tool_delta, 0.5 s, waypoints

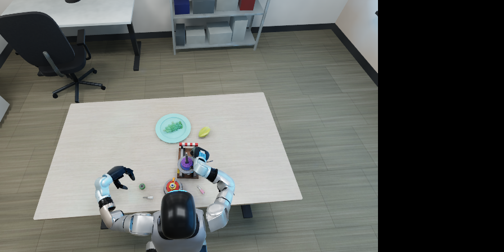R 1 1068 493, -75 66 4, 9 5 99, 73, tips -58 39 111, -57 124 119, -62 49 36. L -324 1072 371, 50 81 -32, 51 3 86, 42, tips 4 55 125, 4 107 131, 42 42 54. Camera 1215, -1 83 56, 100 1 0

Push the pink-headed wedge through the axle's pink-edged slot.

R475495446497502504459t502518501i504483501 L500500500500500500506t500501500i500499500m500500500
